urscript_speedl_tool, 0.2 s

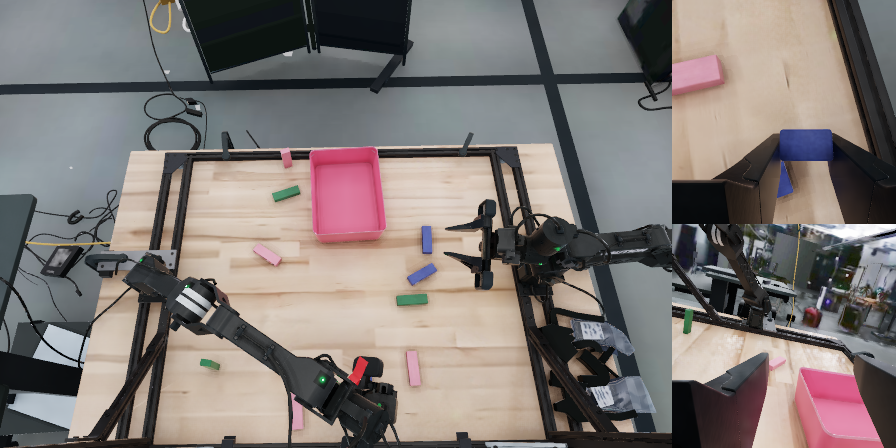R 227 829 343, -99 -2 11, 11 -24 96, 46. L 79 965 24, 54 83 -10, -17 0 -98, 23. Camera 1036, -1 91 42, 100 1 0

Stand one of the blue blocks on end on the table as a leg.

speedl(in_tool([-0.053, -0.009, 0.035, 0.15, -0.71, -0.66]), a=5) # right
rq_move(113) # right
speedl(in_tool([0.046, -0.054, -0.111, 0.05, -0.11, -0.02]), a=5) # left
rq_move(216) # left
